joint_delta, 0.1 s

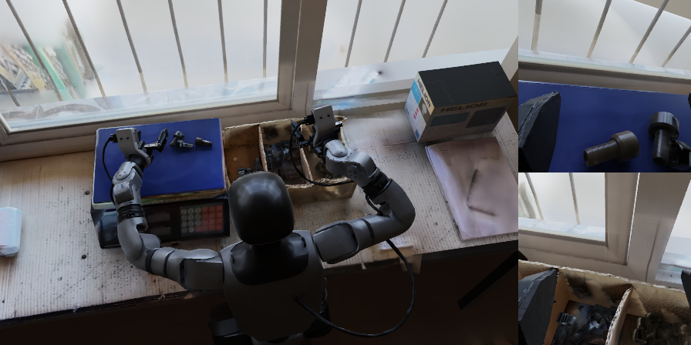R joints -29 -66 0 -27 92 39 -35, 368 -186 238, 94 15 -31, 15 -99 -2, 80. L joints -50 53 -15 32 -65 26 -21, 457 216 171, 89 -41 -18, -33 -87 36, 80. Camera -373 104 1319, 49 -11 -86, -21 -98 0

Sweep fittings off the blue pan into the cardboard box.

R500500500500500500500501 L518477490533526451479500
